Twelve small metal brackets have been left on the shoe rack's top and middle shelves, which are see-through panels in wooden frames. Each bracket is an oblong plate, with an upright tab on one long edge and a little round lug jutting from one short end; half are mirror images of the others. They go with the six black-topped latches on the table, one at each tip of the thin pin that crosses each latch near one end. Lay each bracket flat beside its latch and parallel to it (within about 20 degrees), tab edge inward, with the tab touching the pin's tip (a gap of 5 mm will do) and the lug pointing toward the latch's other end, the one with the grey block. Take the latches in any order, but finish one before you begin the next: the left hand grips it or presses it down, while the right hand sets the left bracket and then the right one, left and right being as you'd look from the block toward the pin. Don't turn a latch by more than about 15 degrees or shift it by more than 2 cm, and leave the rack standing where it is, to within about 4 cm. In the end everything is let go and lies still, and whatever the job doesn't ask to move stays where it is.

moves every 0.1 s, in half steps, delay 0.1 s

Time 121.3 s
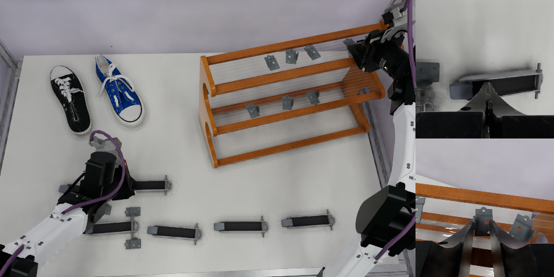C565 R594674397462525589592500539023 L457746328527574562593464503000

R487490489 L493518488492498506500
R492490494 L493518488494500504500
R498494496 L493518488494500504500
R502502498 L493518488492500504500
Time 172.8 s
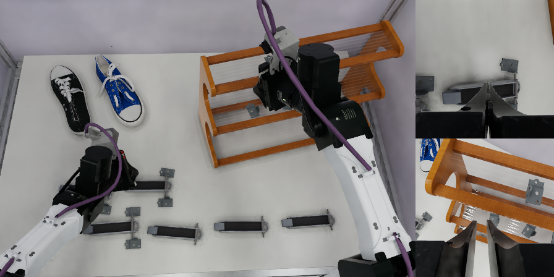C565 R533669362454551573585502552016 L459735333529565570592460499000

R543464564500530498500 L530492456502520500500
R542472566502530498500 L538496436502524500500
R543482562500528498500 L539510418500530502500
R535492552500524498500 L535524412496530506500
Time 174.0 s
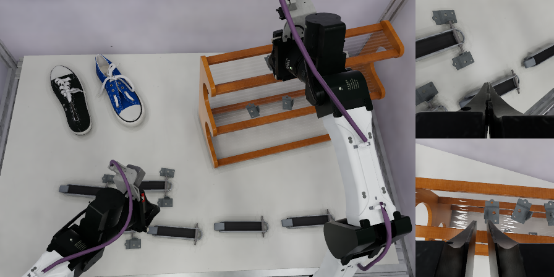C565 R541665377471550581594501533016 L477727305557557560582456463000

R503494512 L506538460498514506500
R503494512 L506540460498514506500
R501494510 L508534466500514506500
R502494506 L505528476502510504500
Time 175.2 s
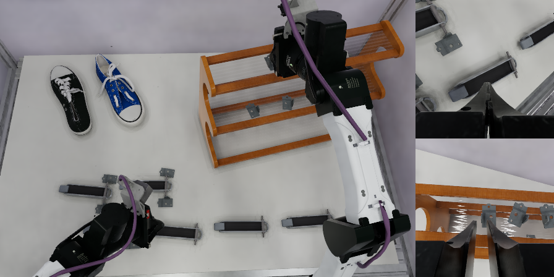C565 R542663379472549583595501532016 L479732298562557554579456456000

R500504498 L500526494500504504500
R500504498 L498526494500504506500
R500504498 L498524494500504506500
R500504498 L498512496
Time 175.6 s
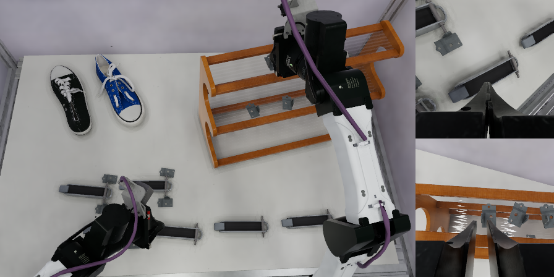C565 R542663379472549583595501532016 L479734297562558553579457455000

R500504498 L500502500
R500504498
R500504498
hold
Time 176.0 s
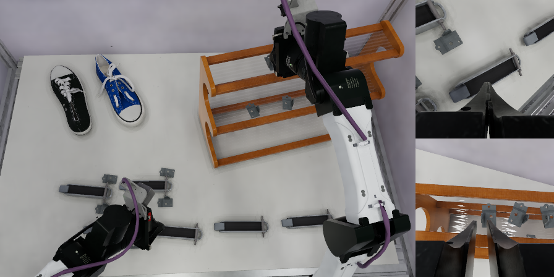C565 R542664379472549583595501532016 L480735297562558553578458454000

hold
hold
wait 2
R493510512504502500500 L504514506502498496500
R489524523506506500500 L511528513506498494500
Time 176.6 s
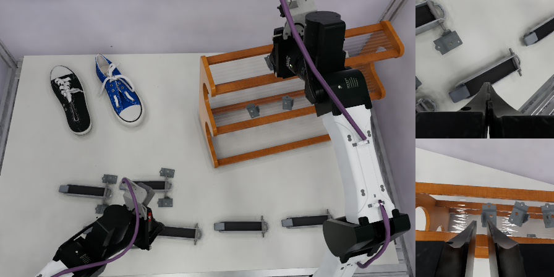C565 R542665379472549582595501532016 L480735297562558553578458454000

R489520521506504500500 L511526513504500494500
R495508514508504502500 L507526510
R492492504510502503500 L507512510504500494500
R492498500506502502500 L504516508
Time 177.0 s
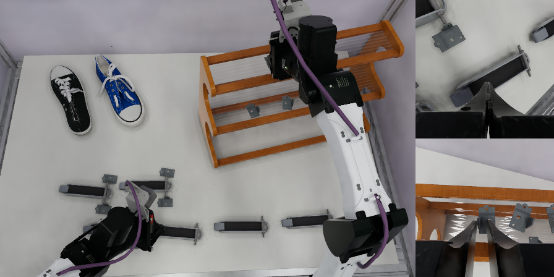C565 R542671382474551582596500530016 L480741297562558552578458454000

R494488494 L502514504
R494480492508500502500 L500512502500498498500
R493480490506500502500 L500508502500498500500
R493486488 L500510502
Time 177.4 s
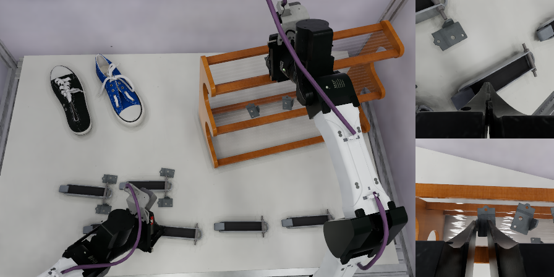C565 R542674383475551582596500529016 L480744297562558553578458454000

R493484490 L498510502
R493486490 L496512498496498502500
R493488490 L492514494494498504500
R493490488 L488520491492498506500
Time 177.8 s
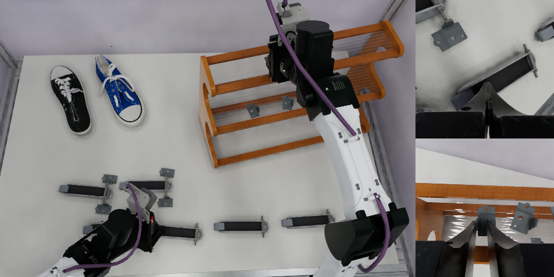C565 R542674383475550583596500529016 L480745297562558553578458454000

R493490488 L488520491492498506500
R493490488 L490520491492498506500
R493490490 L490520491492498506500
R493490490 L490520491492498506500
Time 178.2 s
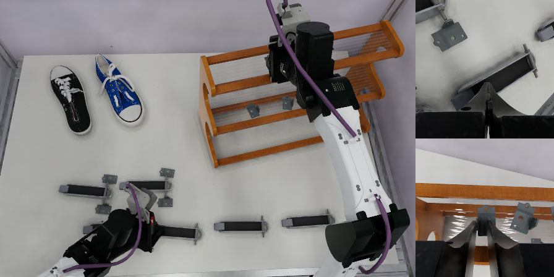C565 R542674383475549583596500529016 L480745297562558553578458454000

R493490490 L488520491492498506500
R495492490 L489520489492498506500
R496494492 L489518489492498506500
R500498494 L491518489492500506500
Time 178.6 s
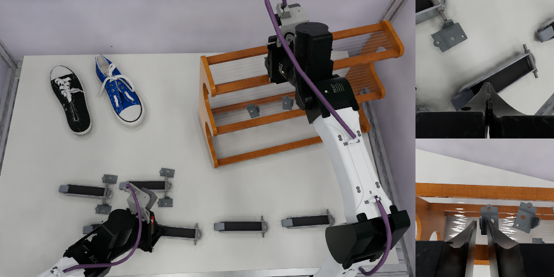C565 R541673382475549584596500529016 L480745297562558553578458454000

L491518489492500506500
R500506500 L491518489494500506500
R500506500 L491518489494500506500
R500504502 L491518489494500506500
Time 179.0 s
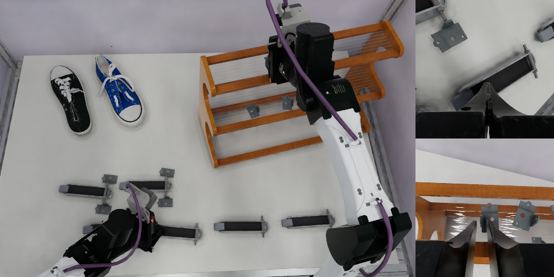C565 R541672381475548584596500529016 L480745297562558553578458454000

R500504502 L491518489494500506500
L491518489494500506500
L491518489494500506500
L491516489494500506500
L491518489494500506500
L491518487494500506500
R500502502498500500484 L491518487494500506500
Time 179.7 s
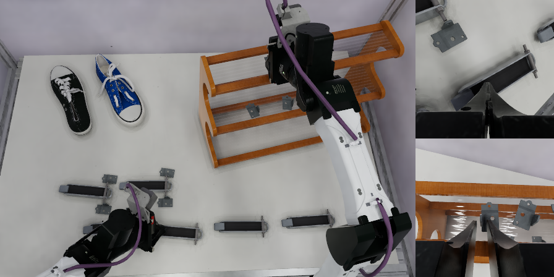C565 R541673381475549583596500529016 L480745297562558553578458454000

R500502502498500500484 L491518487494500506500
R500500502500500500490 L489518489494500506500
L489518489494500506500
L489516489494500506500
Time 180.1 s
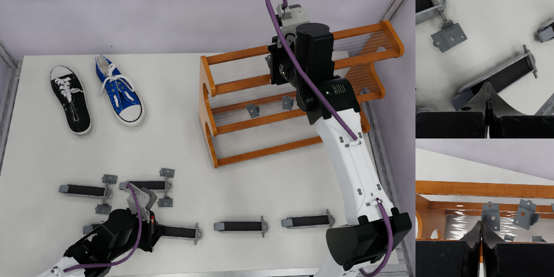C565 R541673381475549583596501529002 L480745297562558553578458454000

L491518487494500506500
R500490502 L491518487494500506500
R500482502 L491516489494500506500
R500466502 L489518489494500506500
R500458500 L489518489494500506500
R500450496 L491518487494500506500
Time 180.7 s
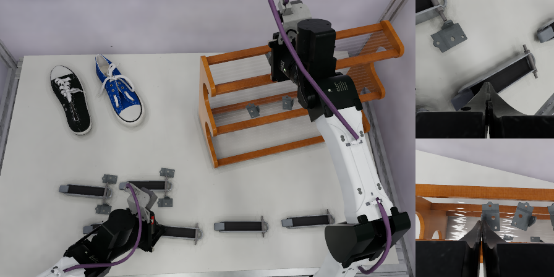C565 R541669381475548584596500529002 L480745297562558553578458454000

R502450492 L491516487494500506500
R503464490494498498499 L491518487494500506500
R503480486492498498499 L489518489494500506500
R503504486490498497499 L489518489494500506500
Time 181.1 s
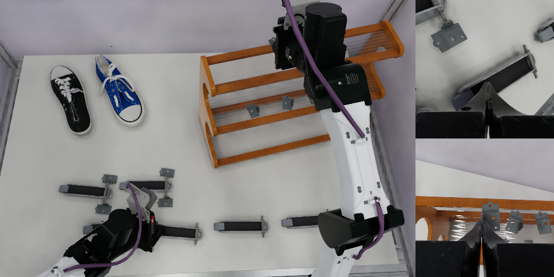C565 R541658382474545586596500529002 L480745297562558553578458454000

R503518488488500495499 L489518489494500506500
R502518494492500498499 L491516489494500506500
R502512498 L491518489494500506500
R500508500 L491518489494500506500
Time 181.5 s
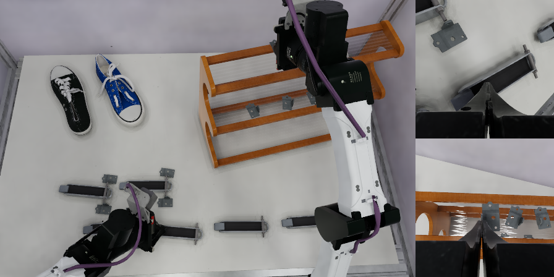C565 R541658380475548584596500529002 L480745297562558553578458454000

R500506500 L491516487494500506500
L491516487494500506500
L491516489494500506500
L491516489494500506500
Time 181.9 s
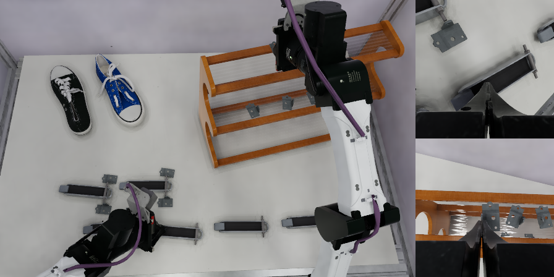C565 R541660380475550583596501529002 L480745297562558553578458454000

R500492500 L489518489494500506500
R500488500 L491516487494500506500
R502488500 L491516487494500506500
R502488500 L491516487494500506500
R493486488504494500499 L489518489494500506500
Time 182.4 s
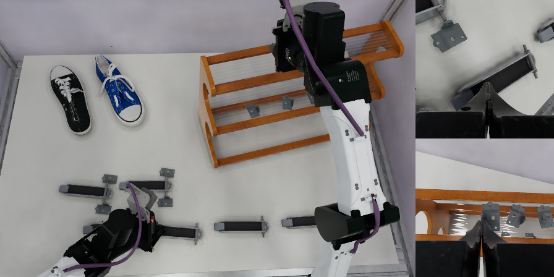C565 R541661380475550583596501529002 L480745297562558553578458454000

R487486475504488500499 L489518489494500506500
R475488449502478500499 L489516489494500506500
R462486426504468500499 L491516487494500506500
R451488411506460500499 L491516489494500506500
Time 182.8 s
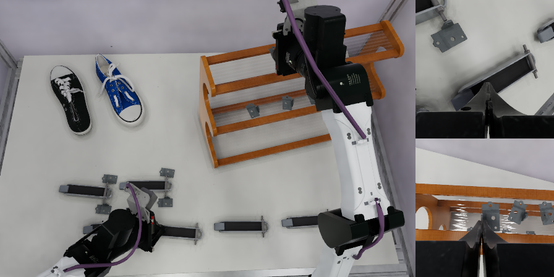C565 R541662377473552581595501531002 L480745297562558553578458454000

R447490407508458500499 L491516489494500506500
R449494415510458501499 L491516489494500506500
R450510423508460502499 L491516487494500506500
R448526427506460502499 L491516487494500506500
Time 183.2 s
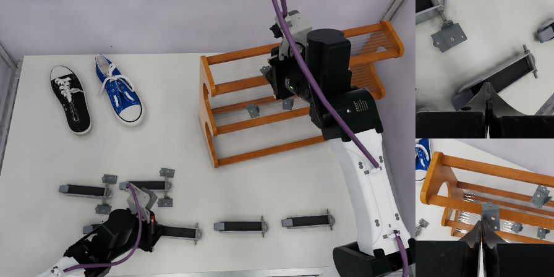C565 R536661362460550577589500547002 L480745297562558553578458454000

R448538429506460500499 L491516489494500506500
R446544433506460500499 L489518489494500506500
R445546439508460502499 L489518489494500506500
R445550443508460502499 L491516487494500506500
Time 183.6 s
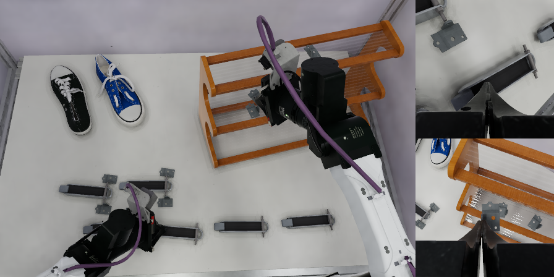C565 R530668350448550569580500560002 L480745297562558553578458454000

R458534462506468502499 L491518487494500506500
R456538464506470502499 L491516489494500506500
R456544464506468502499 L489516489494500506500
R453564451504466502499 L489516489494500506500
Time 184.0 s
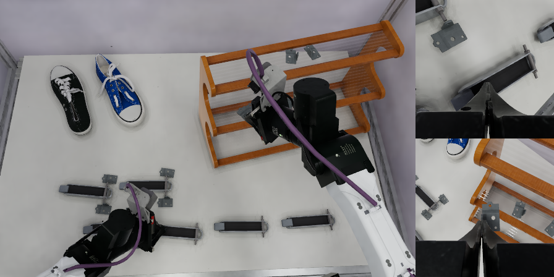C565 R525675344439549563572500570002 L480745297562558553578458454000

R460546462502470502499 L491516487494500506500
R460542464504472502499 L491516487494500506500
R460544464506470504499 L491516489494500506500
R457564452504466502499 L491516489494500506500
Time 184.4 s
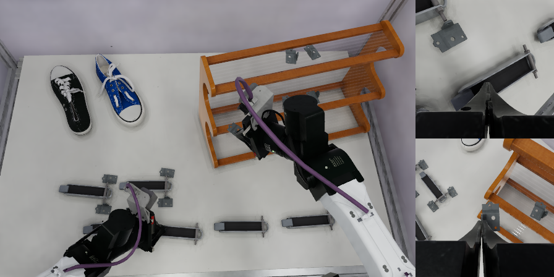C565 R521684338433549556564500577002 L480745297562558553578458454000

R464550460502472502499 L489518489494500506500
R462548462504472502499 L491516487494500506500
R460548462506470504499 L491516487494500506500
R457564450506466504499 L491516489494500506500
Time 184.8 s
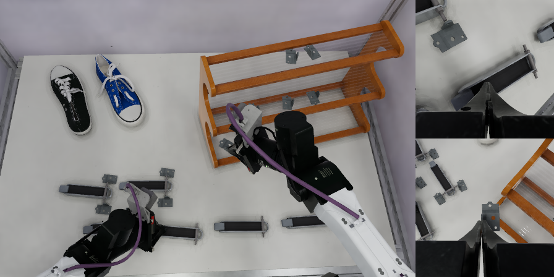C565 R517693332427549548555500584002 L480745297562558553578458454000

R464548460504472504499 L489516489494500506500
R464548460504472504499 L489516489494500506500
R464548460506470504499 L491516487494500506500
R461564450504466504499 L491518489494500506500
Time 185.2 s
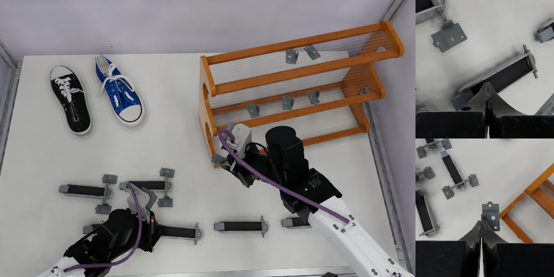C565 R513702326422548540546499589002 L480745297562558553578458454000

R466552456502472504499 L491516489494500506500
R468550456502472504499 L490514491494500506500
R466552456502472504499 L493514490494500506500
R465568446500468502499 L493514490494500506500
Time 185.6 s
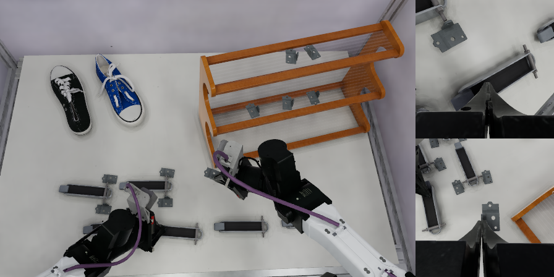C565 R509711320418547532536499593002 L480745297562558553578458454000

R472558454498474500499 L493514490494500506500
R474562457496474500499 L490514491494500506500
R476564457496476500499 L490514491494500506500
R477574449494474500499 L492514492494500506500
